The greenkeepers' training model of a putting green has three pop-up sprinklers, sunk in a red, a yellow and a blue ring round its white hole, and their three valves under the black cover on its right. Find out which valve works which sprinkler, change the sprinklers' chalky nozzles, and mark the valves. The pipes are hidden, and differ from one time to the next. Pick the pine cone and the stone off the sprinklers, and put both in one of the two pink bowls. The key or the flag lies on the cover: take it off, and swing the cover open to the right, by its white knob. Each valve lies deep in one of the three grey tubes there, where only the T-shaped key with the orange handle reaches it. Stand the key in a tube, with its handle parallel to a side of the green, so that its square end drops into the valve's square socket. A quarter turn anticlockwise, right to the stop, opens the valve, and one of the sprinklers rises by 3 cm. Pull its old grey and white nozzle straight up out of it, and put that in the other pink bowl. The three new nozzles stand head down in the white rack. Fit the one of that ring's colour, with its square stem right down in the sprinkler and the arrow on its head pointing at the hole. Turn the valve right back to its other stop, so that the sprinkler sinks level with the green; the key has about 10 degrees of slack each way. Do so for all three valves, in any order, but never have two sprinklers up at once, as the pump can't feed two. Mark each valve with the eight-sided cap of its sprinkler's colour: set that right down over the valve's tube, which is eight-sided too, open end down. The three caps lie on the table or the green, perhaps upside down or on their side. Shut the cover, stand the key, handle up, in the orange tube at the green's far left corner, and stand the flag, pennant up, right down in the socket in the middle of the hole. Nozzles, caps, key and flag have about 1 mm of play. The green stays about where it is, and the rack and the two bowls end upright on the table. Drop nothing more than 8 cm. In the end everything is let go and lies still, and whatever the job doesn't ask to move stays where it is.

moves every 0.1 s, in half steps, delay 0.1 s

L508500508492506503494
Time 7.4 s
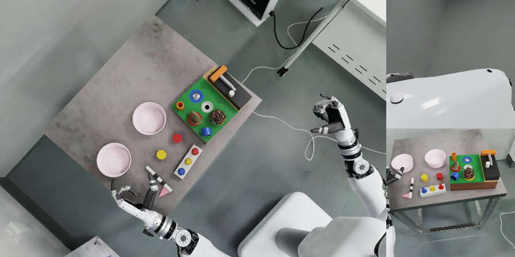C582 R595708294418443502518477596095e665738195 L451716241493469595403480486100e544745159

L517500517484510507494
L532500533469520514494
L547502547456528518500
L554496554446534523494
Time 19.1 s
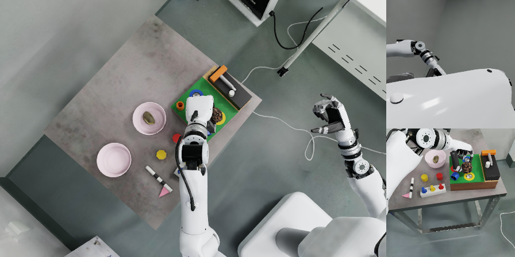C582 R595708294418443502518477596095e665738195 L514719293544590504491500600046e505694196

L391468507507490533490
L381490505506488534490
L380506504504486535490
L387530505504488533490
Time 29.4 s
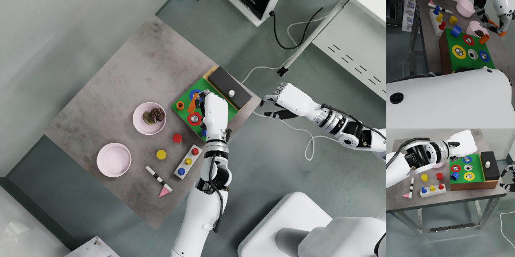C582 R554715297423560478445456571022e662729272 L508711294473589536541477588011e495683181

R411462541541488442492e341396610 L463488458507486490492
R402466530538488445500 L486492480503494494492
R401472525535488445500 L493494496
R415482520528488455500 L500494503
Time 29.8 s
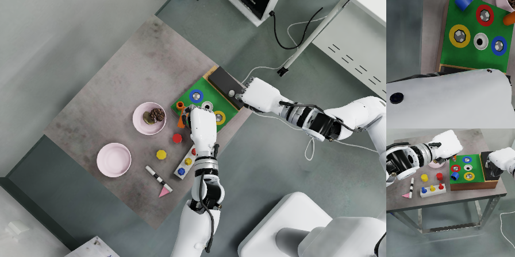C582 R538718303464593492421474555011e635710292 L501710286476590537532472591011e492684171

R428494515524490465500 L500494503
R459514513514494477500 L500494503
R477518508506496489500 L500494503
R494522508 L501494501
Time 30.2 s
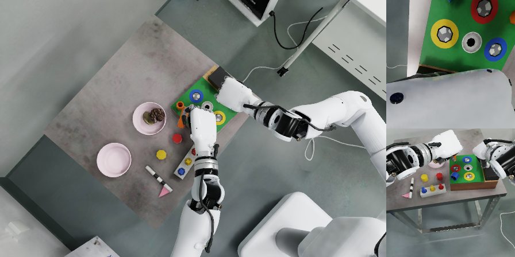C582 R527720307487599504413487547011e617701293 L501709286476590537532472591011e492684171

R500516506 L501496501
R501510504e507494504
R503506503e506492506
R500496506
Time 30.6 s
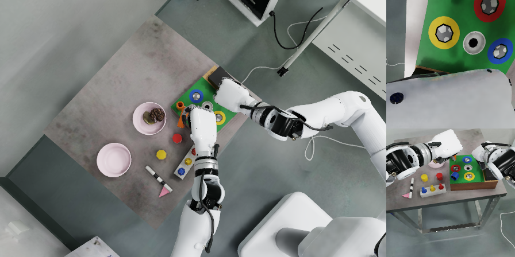C582 R527724307489599504412489546011e617701293 L501709286476590537531471590011e492684171

R500496503
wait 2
R503498506
R506498508
R513498513
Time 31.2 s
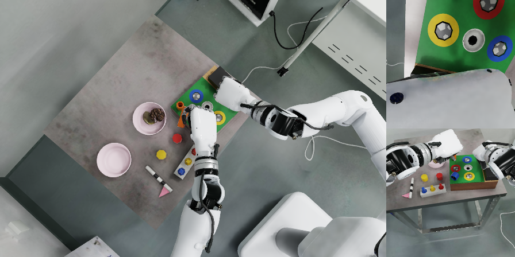C582 R527723308489599505412488547011e618700294 L501709286476590537531471590011e492684171

R517500514
R517498514
R514496514
R516488516
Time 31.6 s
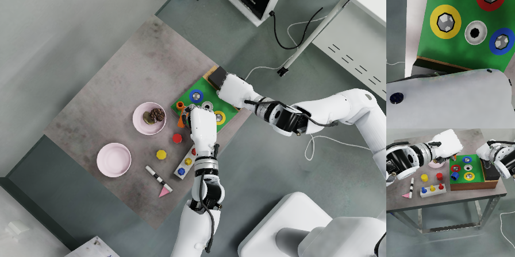C582 R530722310489599504412488546011e621700295 L501709286476590537531471590011e492684171

R520482520499502501500
R521480524
R523482525500502503500e527480513
R524486527e533482513
